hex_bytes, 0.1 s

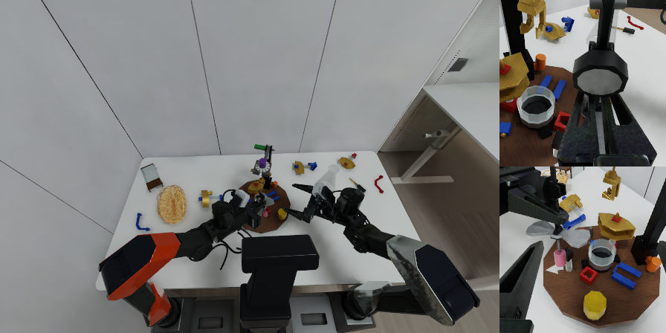R 122 628 359, -87 14 47, 47 -1 88, 91. L 29 654 356, 75 21 63, 66 -21 -72, 6. Camera 831, -2 79 62, 100 2 0

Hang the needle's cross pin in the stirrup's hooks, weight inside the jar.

8528547F181C8857F300681480781C7BB7F9899FFF
